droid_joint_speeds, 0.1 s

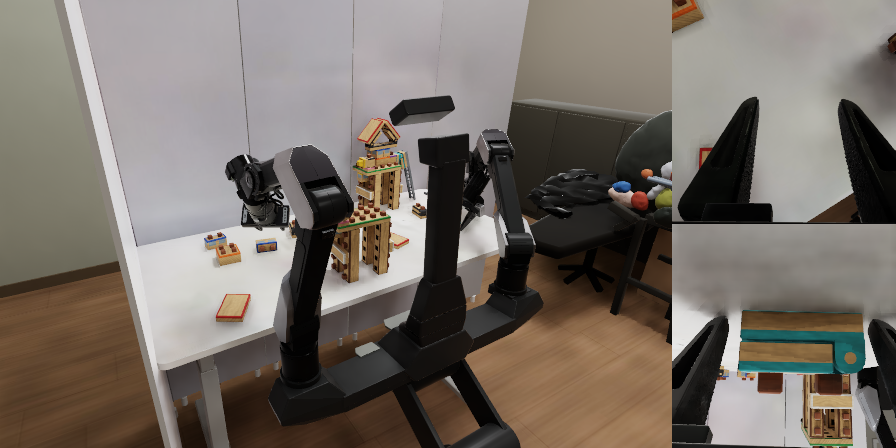R joints -31 136 -95 68 33 53, 323 -419 14, 1 60 -80, -100 1 0, 82. L joints 6 68 -48 29 -25 28, 242 286 189, 60 -37 -71, -52 -86 0, 50. Camera -638 602 613, 79 -45 -41, -49 -87 0

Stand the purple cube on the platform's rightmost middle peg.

[-0.03, 0.00, -0.08, 0.05, -0.01, -0.01, 0.14, 0.00, 0.00, 0.00, 0.00, 0.00, 0.00, 0.47]
